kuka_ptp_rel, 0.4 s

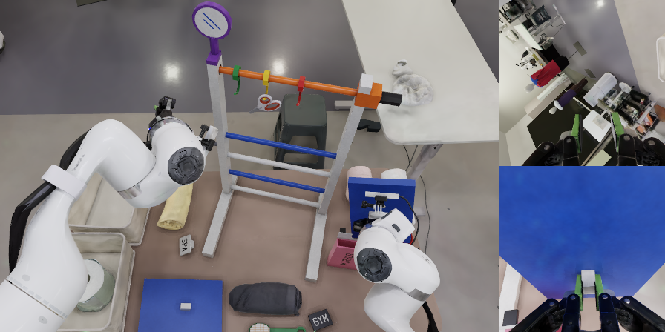R joints 17 -39 -4 -154 -54 138 58, 462 -384 239, 62 -36 -70, -23 -93 28, 17. L joints -33 -6 4 -98 56 122 53, 642 218 492, 79 34 -52, -62 33 -71, 38. Camera 3 -10 1233, 55 0 -84, -1 -100 0

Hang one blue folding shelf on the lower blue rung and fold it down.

R: PTP_REL {A1 -0.59, A2 3.40, A3 6.56, A4 1.42, A5 -2.71, A6 1.74, A7 9.52}
R: GRIP(0.0)
L: PTP_REL {A1 0.53, A2 1.04, A3 0.31, A4 0.27, A5 -3.15, A6 -2.52, A7 -5.01}
L: GRIP(37.4)
